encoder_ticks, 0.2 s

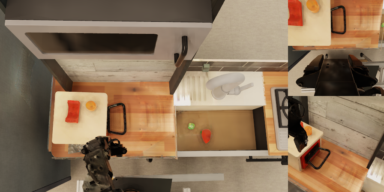R joints 25 -31 49 -4 65 26, 156 59 334, 12 -3 -99, -1 -100 3, 51. Camera 151 0 997, 21 -5 -98, 0 -100 5
2332,1701,2607,2002,2792,2339,51

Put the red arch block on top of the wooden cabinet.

2307,1681,2613,2023,2811,2299,51
